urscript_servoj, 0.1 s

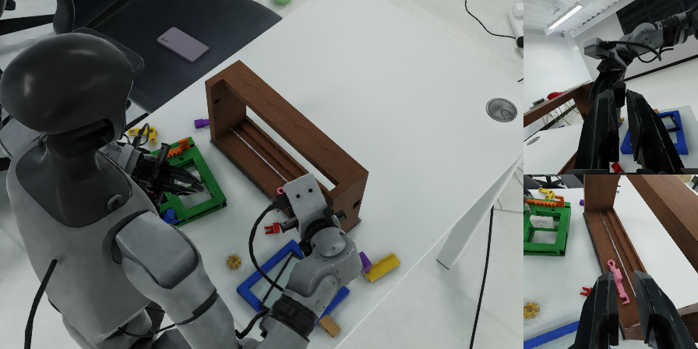R joints -6 -48 -8 -18 22 17 61, 267 -141 150, 43 78 -46, 90 -39 19, 16. L joints -31 58 -77 -6 -2 -56 21, 156 -14 176, 23 -91 33, -85 -36 -38, 10. Camera -168 -475 1054, 40 38 -84, 69 -72 0
servoj([-0.1035, -0.8366, -0.1421, -0.3142, 0.3805, 0.3052, 1.0595]) # right
rq_move(205) # right
servoj([-0.5348, 1.0061, -1.3396, -0.1075, -0.0357, -0.9816, 0.3622]) # left
rq_move(223) # left

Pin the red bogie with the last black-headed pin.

rq_move(204) # right
servoj([-0.3895, 1.0354, -1.2797, -0.1039, 0.0240, -1.0051, 0.5236]) # left
rq_move(255) # left
